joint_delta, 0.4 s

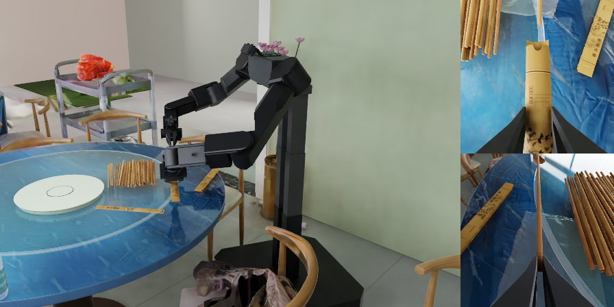R joints -27 52 37 -75 -28 67 3, 495 -258 114, 14 80 -58, 98 -18 0, 6. L joints 51 -28 -60 61 31 -70 -25, 560 95 97, -11 -62 -78, -99 16 1, 28. Torso joints 39. Base. Camera 861 1728 813, -29 -89 -34, -95 31 0

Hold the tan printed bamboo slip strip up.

R500500500500500500500494 L503500496506530506472494 B500500500
